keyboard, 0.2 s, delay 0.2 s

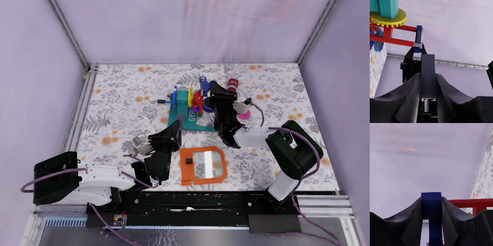R 111 736 612, 13 2 99, 1 100 -2, 24. L -41 727 425, 7 0 100, -20 -98 1, 18. Camera 965, -1 86 51, 100 1 0

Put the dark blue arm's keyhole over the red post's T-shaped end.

R> r1 e2 x24 L> x18
